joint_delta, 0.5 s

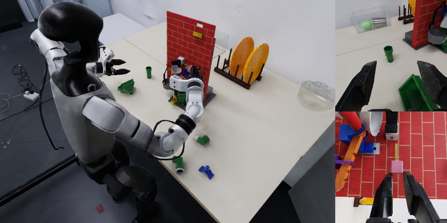R joints -42 -36 10 15 -44 -33 15, 407 -56 191, 69 72 0, 0 1 100, 13. L joints 6 105 -49 -28 -62 -46 28, 264 229 122, 95 -19 -25, -23 -96 -13, 60. Camera -118 -534 683, 44 54 -72, 77 -64 0

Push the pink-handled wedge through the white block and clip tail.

R441540533591462500459487 L502500493502504498502501
